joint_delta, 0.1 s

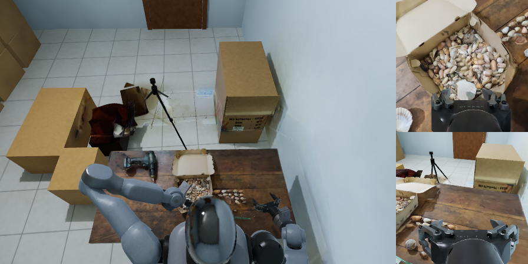R joints -118 71 70 136 27 -28 -30, 303 -328 168, 80 22 -57, 26 -96 0, 103. L joints -41 -46 104 -132 -124 18 -48, 308 89 81, 24 -18 -95, -61 -79 -1, 72. Camera -93 38 1393, 56 -1 -83, -2 -100 1

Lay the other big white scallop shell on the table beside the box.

L522499494510511499496501
